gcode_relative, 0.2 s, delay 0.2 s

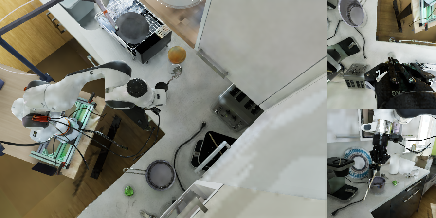R 556 218 392, 6 11 -99, -92 39 -1, 6. Camera 717 -60 1450, -9 26 -96, 94 33 0

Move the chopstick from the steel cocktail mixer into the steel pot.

G91 G1 X5.5 Y-20.7 Z-2.3 A1.0 B-0.6 C-0.7 S0.0
